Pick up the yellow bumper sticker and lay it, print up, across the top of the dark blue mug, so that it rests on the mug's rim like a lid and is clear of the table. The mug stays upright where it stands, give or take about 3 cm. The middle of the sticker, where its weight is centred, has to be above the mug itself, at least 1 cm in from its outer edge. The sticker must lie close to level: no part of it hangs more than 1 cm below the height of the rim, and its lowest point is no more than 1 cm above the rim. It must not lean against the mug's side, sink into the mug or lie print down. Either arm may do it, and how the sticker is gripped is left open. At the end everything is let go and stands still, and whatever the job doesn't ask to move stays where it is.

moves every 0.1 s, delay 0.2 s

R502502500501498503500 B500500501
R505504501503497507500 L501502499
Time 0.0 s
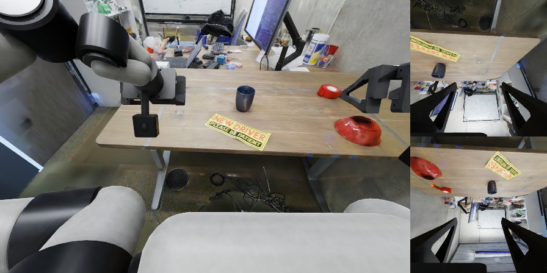C547 R577539315502560580400500502089e615561229 L472559338499583556400498501089e407535258

R510509503505496512500 L501502499
R512512505505494516500 L501501499
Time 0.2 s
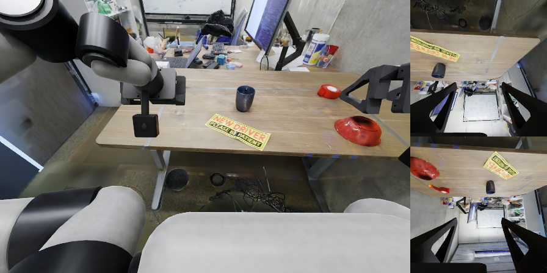C547 R577539315498560580400497500089e614562229 L472559338499583556400498501089e407535258

R512518508504492519500
R511520510504492521500
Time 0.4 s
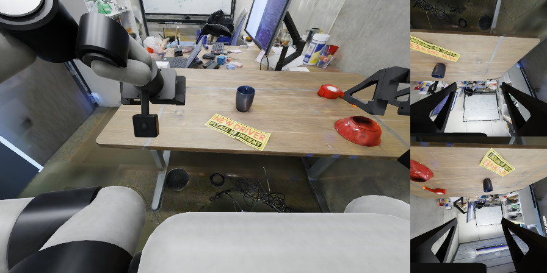C547 R579541316489556582401487496089e612568228 L472559338499583556400498501089e407535258

R507525515502492522500
R503528519500492522500
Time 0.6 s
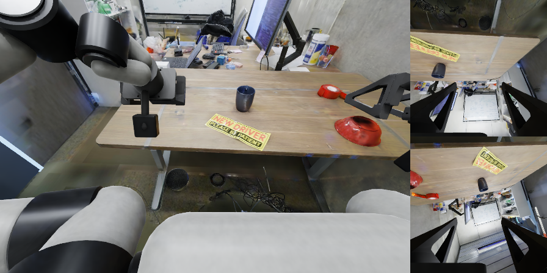C547 R581546318476552582404473489089e609576228 L472559338499583556400498501089e407535258

R496534526495493522500e488522511
R491537531492494522500e492514510
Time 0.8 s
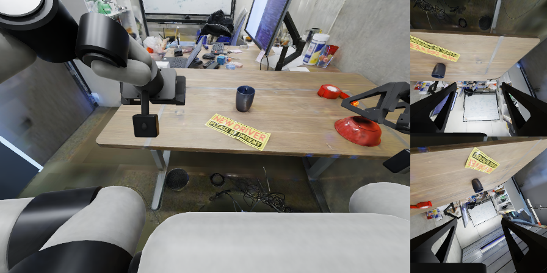C547 R582552322463547580411458483089e605583231 L472559338499583556400498501089e407535258

R481541536488496518500
R476542539486498516500
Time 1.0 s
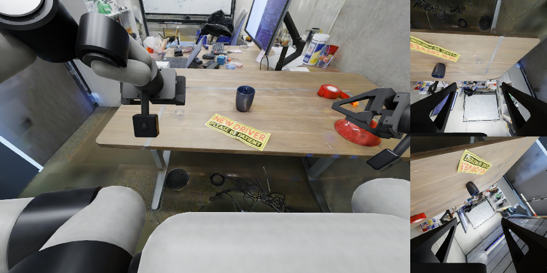C547 R581559327452543576420444481089e603588233 L472559338499583556400498501089e407535258

R469538540486500513500
R466536540485502512500
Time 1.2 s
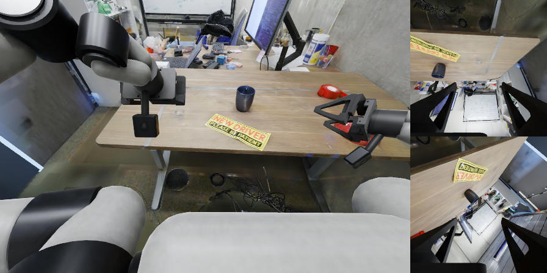C547 R577569335444543570429431486089e602589236 L472559338499583556400498501089e407535258

R462533539484504509500
R462533540483506506500
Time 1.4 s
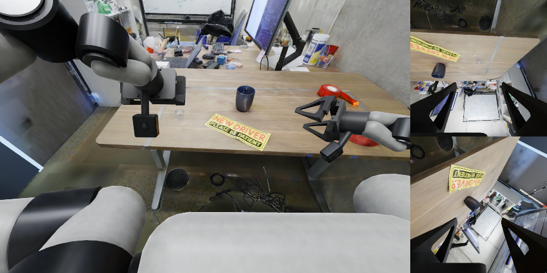C547 R571577343439544566438422493089e603590240 L472559338499583556400498501089e407535258

R458530539484506505500
R457527539484507504500
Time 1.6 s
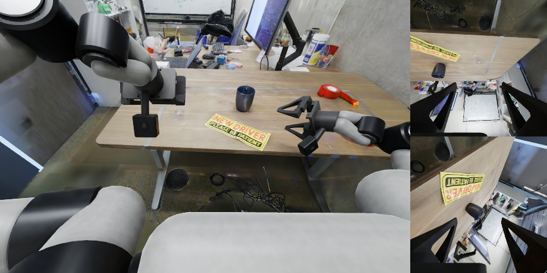C547 R562584351437547562444417505089e603589245 L472559338499583556400498501089e407535258

R458521536485509504500
R460517534487509503500
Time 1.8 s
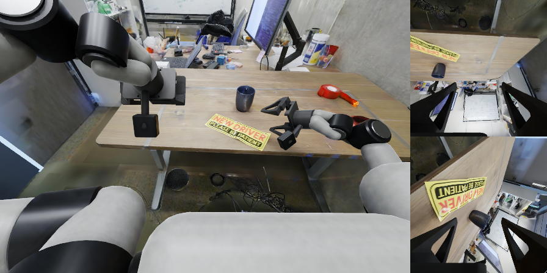C547 R554592359437552558448417519089e603589251 L472559338499583556400498501089e407535258

R468511526491507502500
R476507520493506501500
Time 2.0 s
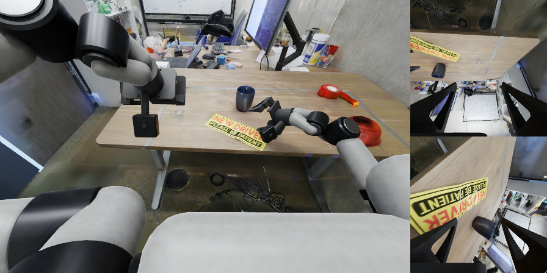C547 R545597366439557556453418532089e599590258 L472559338499583556400498501089e407535258

R488501511497503500500
R495499504
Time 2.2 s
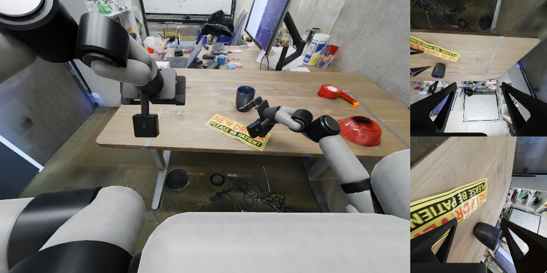C547 R539600371441559555456419539089e596592262 L472559338499583556400498501089e407535258

hold
hold
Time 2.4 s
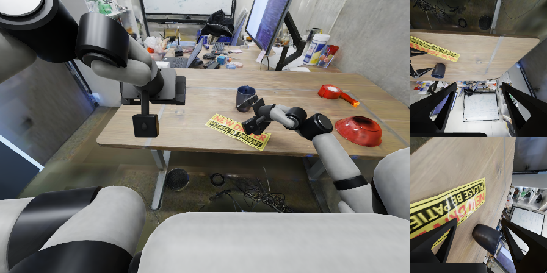C547 R537600373441559555457420541089e594593264 L472559338499583556400498501089e407535258

hold
R497509502
R495518503500498499500
R494521501
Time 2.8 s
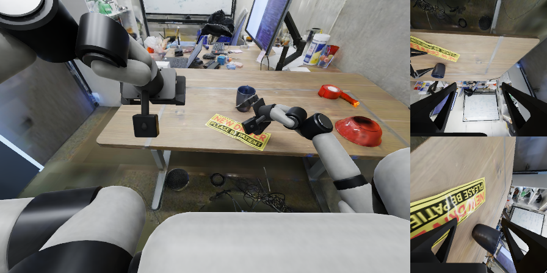C547 R538600373442560555457420541089e594592265 L472559338499583556400498501089e407535258

R497518500
R499514498
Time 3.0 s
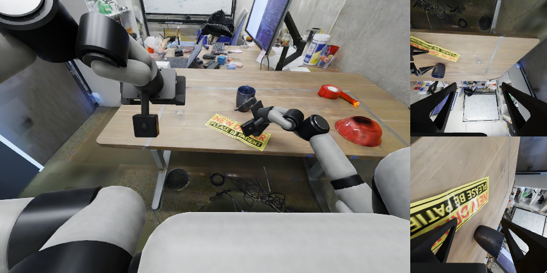C547 R537605374442561554455421542089e593593265 L472559338499583556400498501089e407535258

R500516496
R503515491
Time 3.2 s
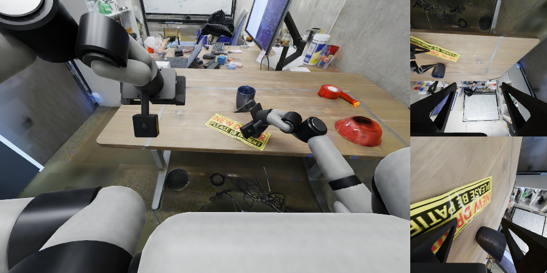C547 R537606375442560555455420540089e592593265 L472559338499583556400498501089e407535258

R507515486
R511514476497499499500
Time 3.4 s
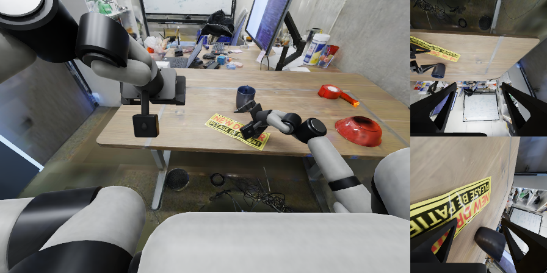C547 R537606375441558556456418538089e592594264 L472559338499583556400498501089e407535258

R515515468497498499500
R515515465497496498500
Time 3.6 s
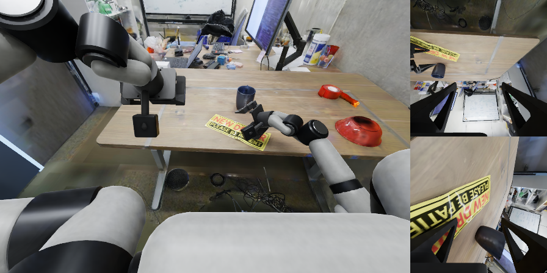C547 R538606372440557556457418538088e593594262 L472559338499583556400498501089e407535258

R515514466497495498500
R513514473496496499500
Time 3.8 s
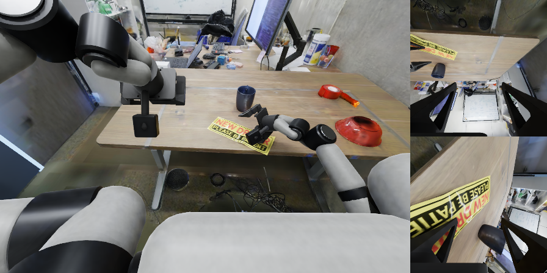C547 R541606367439557556457418537088e595594257 L472559338499583556400498501089e407535258

R511514480496497499500
R504507488497498498500
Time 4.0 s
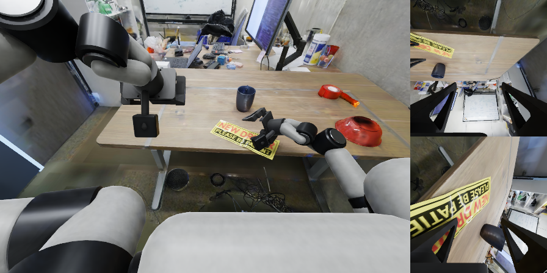C547 R544606362438557554455418536088e597594253 L472559338499583556400498501089e407535258

R500499494497499498500
R498488496497500499500
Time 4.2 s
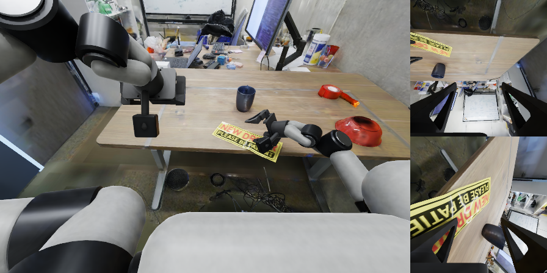C547 R545606359437557552455418535088e599593251 L472559338499583556400498501089e407535258

R499477498
R499482499
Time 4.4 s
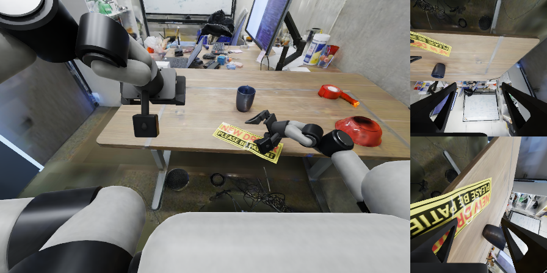C547 R545606358437559551454420537088e600592251 L472559338499583556400498501089e407535258

R500493500
hold
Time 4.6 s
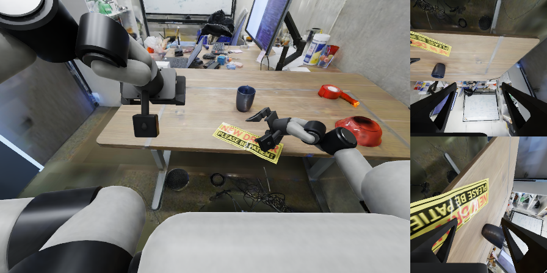C547 R545602358437560550454420538088e600592251 L472559338499583556400498501089e407535258

hold
hold
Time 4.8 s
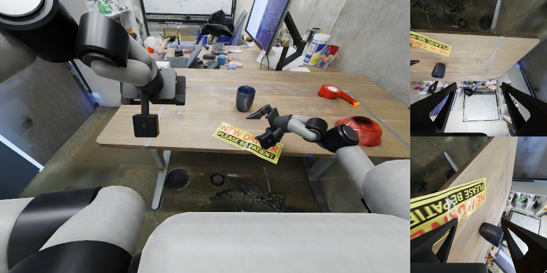C547 R545601358438559551454420537088e601591252 L472559338499583556400498501089e407535258

hold
R506502489503501503460
R514503480505502506460
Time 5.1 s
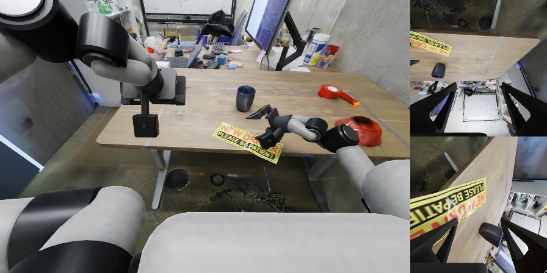C547 R545601358438559551454420537088e601591251 L472559338499583556400498501089e407535258

R522507462508503511466
R529507451511505514486
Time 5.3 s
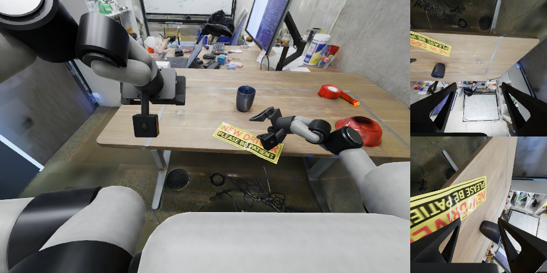C547 R548601356438557554456418536064e600592248 L472559338499583556400498501089e407535258

R531511446512506516500
R530511445512505518500
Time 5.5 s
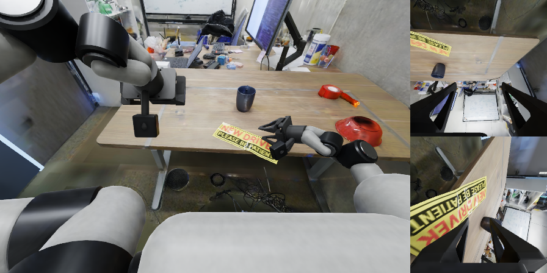C547 R554601349436548560462413530041e598595237 L472559338499583556400498501089e407535258

R528514455512505517500
R526522464512505516500e447521481
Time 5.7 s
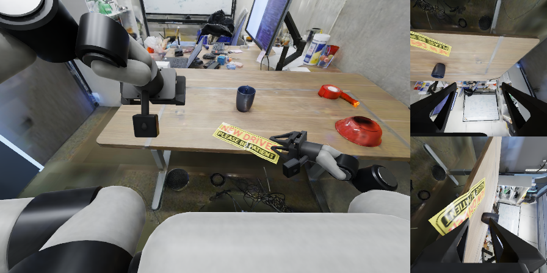C547 R560602338433535566473406523040e591598224 L472559338499583556400498501089e407535258

R513530480513503515500e443527508
R506534496514503516500
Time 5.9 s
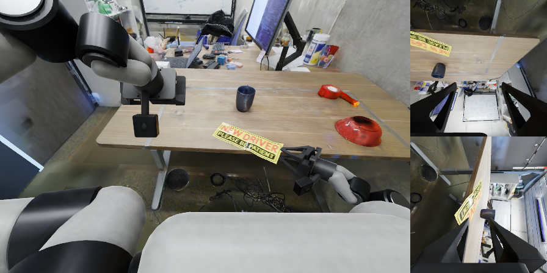C547 R566606328432522570484402515040e582601217 L472559338499583556400498501089e407535258

R495520510510501511500
R492503519506501506500
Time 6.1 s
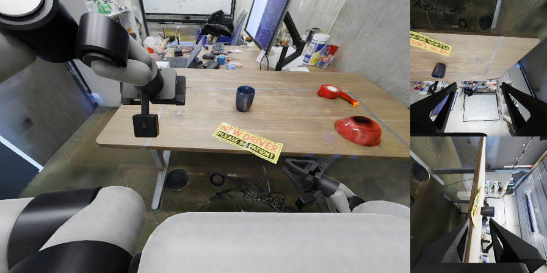C547 R568614324432510573493400507040e571606219 L472559338499583556400498501089e407535258

R489492522504499501500e512499507
R489496522e518497503
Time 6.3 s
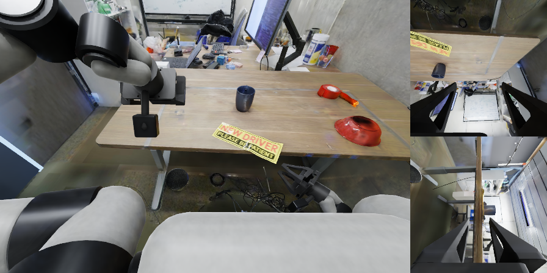C547 R568618326433502574500400502040e565610225 L472559338499583556400498501089e407535258

R492499514
R495498511
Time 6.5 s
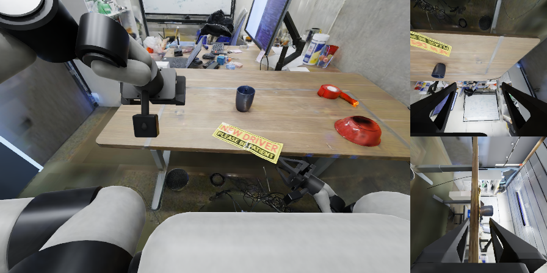C547 R565617332432500574500400500040e566610228 L472559338499583556400498501089e407535258

R497498507
R499500503
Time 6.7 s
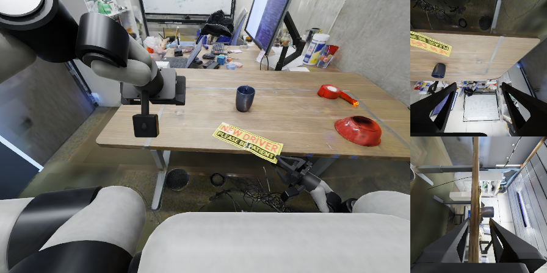C547 R564617334432500573500400500040e568609228 L472559338499583556400498501089e407535258

hold
hold
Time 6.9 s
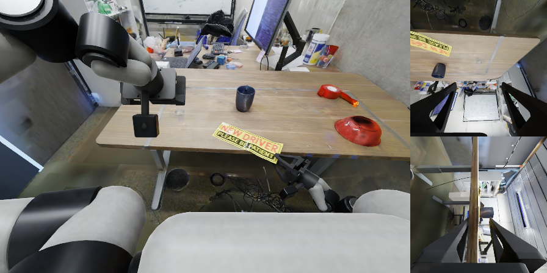C547 R564616335432500573500400500040e568609229 L472559338499583556400498501089e407535258

R500501501501500500460
R500501501501500500460
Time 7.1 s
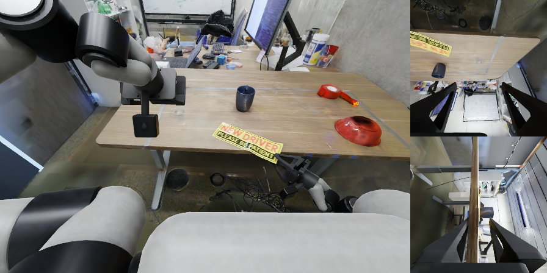C547 R564616335432500573500400500040e568609229 L472559338499583556400498501089e407535258

R499498500501500501475
R499498500500500501495
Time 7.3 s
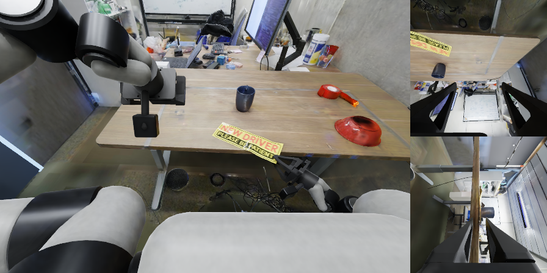C547 R564617335432500573499400500015e568609229 L472559338499583556400498501089e407535258

hold
hold
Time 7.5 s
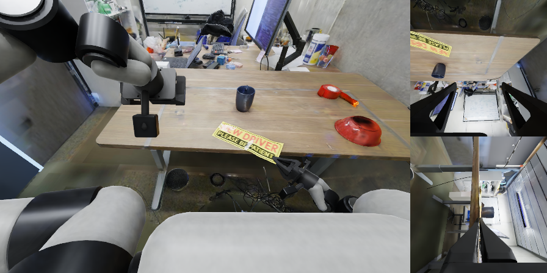C547 R564617335432500573500400500002e568610229 L472559338499583556400498501089e407535258

hold
R500494500
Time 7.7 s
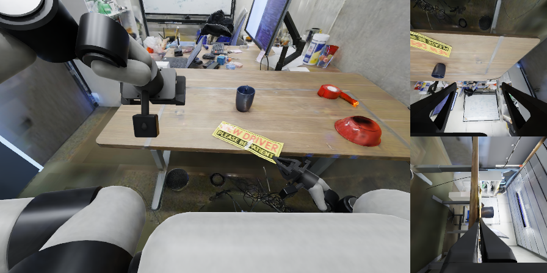C547 R564617335432499573500400499002e568610229 L472559338499583556400498501089e407535258

R500487500
R501473508
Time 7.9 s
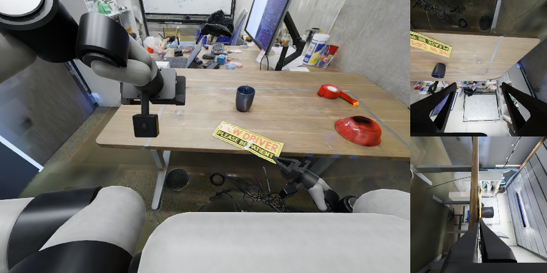C547 R564616335432499573500400500002e568609229 L472559338499583556400498501089e407535258

R502466515500502499498e519494499
R503458529500503499498e521495510
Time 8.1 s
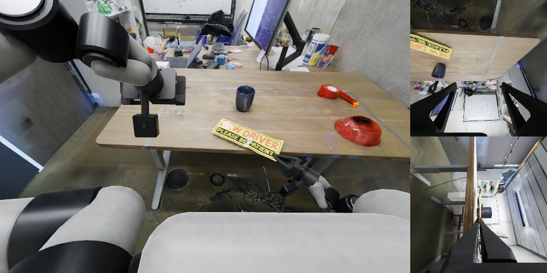C547 R563613336432499573502400499002e569609229 L472559338499583556400498501089e407535258

R501453540500503499498
R502451545501504499498
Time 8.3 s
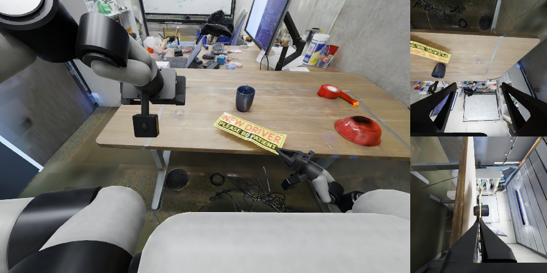C547 R564606340434499575502400500001e572608229 L472559338499583556400498501089e407535258

R502449545502504499498
R501461535501503499498
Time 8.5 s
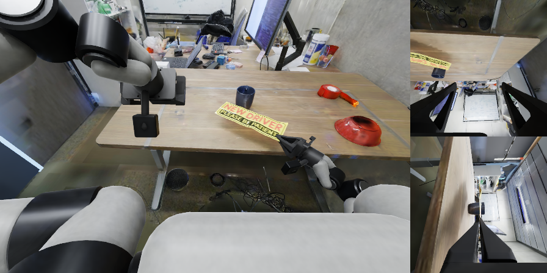C547 R565597349437500577502400501001e576608234 L472559338499583556400498501089e407535258

R500469526
R500485512
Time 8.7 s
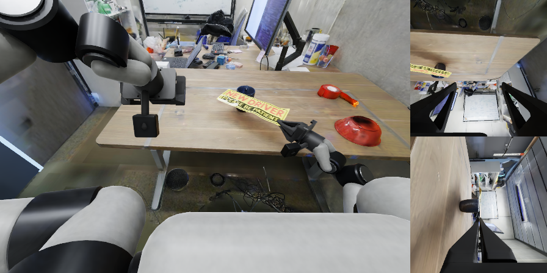C547 R566587357439499579501400500001e579607240 L472559338499583556400498501089e407535258

R501496504
R502502500
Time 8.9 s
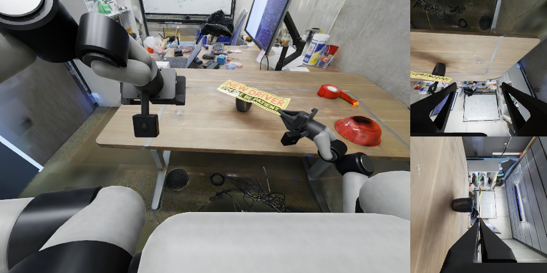C547 R566582362439498579501400498001e580606245 L472559338499583556400498501089e407535258

R501502500
hold
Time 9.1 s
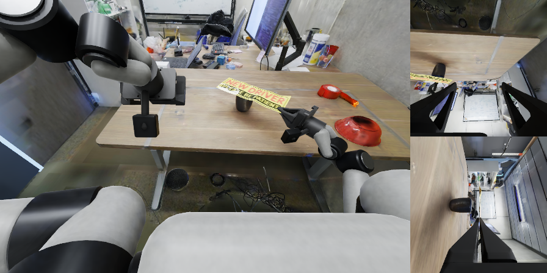C547 R566581362439498579501400498001e581606246 L472559338499583556400498501089e407535258

hold
R502502512499501500498
R503503524
R503503544498501500498
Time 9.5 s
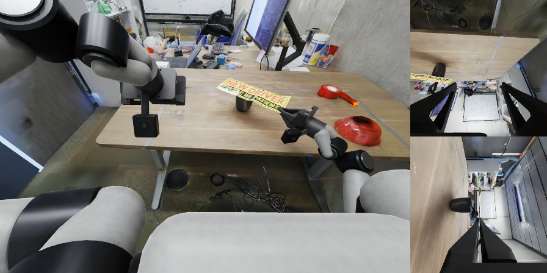C547 R566582363439499579501400499001e581605246 L472559338499583556400498501089e407535258

R504499557499500500498
R503500552500500500498
